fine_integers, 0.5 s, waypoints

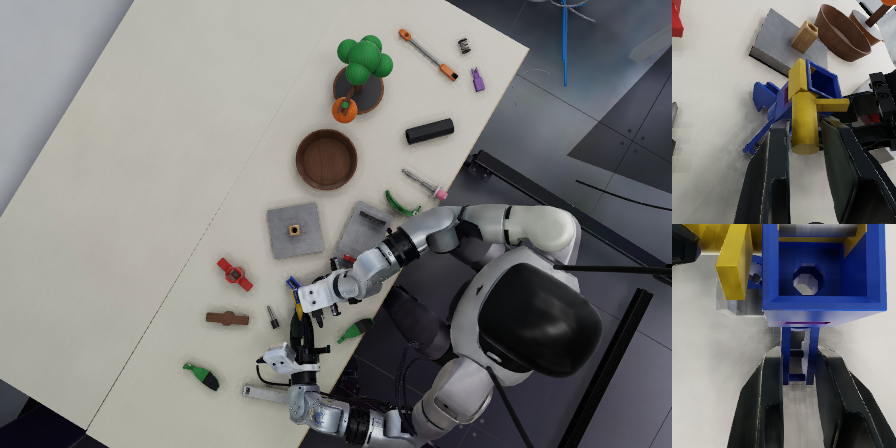R 269 167 18, 34 39 -85, 76 -65 1, 16. L 266 228 64, 58 -75 -32, -53 -65 55, 14. Camera 293 65 1083, 2 -3 -100, -83 -56 0
26922,16729,1768,-25674,-11859,-7258,1632,26574,22788,6450,20344,-3015,10587,1360

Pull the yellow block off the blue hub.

26925,16729,1769,-25671,-11858,-7258,399,25901,23428,6465,19414,-1363,9066,0
